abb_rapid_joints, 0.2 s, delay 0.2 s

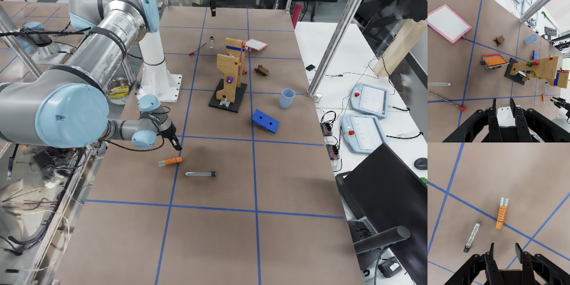R joints 7 -136 125 -29 82 233, 206 -540 124, 22 8 -97, -49 87 -4, 53. L joints -50 -83 -137 -117 -130 -81, 332 316 338, 10 -45 -89, 15 -87 46, 35. Camera 414 -1141 1008, -3 58 -82, 100 6 0
T_ROB_R: MoveAbsJ [6.7,-136.3,124.6,-28.7,82.2,233.3], vmax, fine, tool0;
T_ROB_R: g_MoveTo 53.1;
T_ROB_L: MoveAbsJ [-50.3,-83.2,-137.1,-117.1,-130.2,-80.8], vmax, fine, tool0;
T_ROB_L: g_MoveTo 35.3;

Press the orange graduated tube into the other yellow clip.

T_ROB_R: MoveAbsJ [-5.5,-137.5,118.6,-23.4,71.2,254.6], vmax, fine, tool0;
T_ROB_R: g_MoveTo 52.6;
T_ROB_L: MoveAbsJ [-52.0,-82.5,-137.3,-116.9,-132.6,-80.8], vmax, fine, tool0;
